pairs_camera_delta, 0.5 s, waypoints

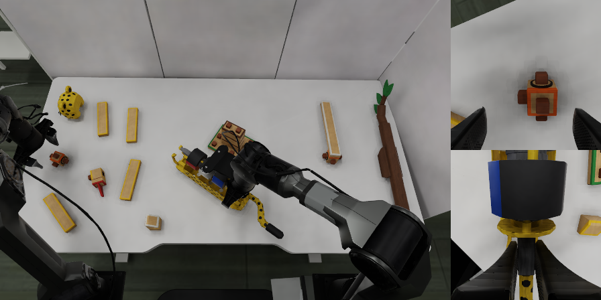R 35 96 760, -7 35 93, 59 -74 32, 14. L -518 10 851, -5 45 89, 33 -83 44, 70. Camera 856, 2 -43 -90

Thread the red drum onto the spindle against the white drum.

R: position x=-5 y=-3 z=+4 rotation rx=+0.9 ry=-0.8 rz=+0.4 grip=-14 | L: position x=+0 y=+1 z=+0 rotation rx=-0.2 ry=-0.2 rz=-0.7 grip=+1
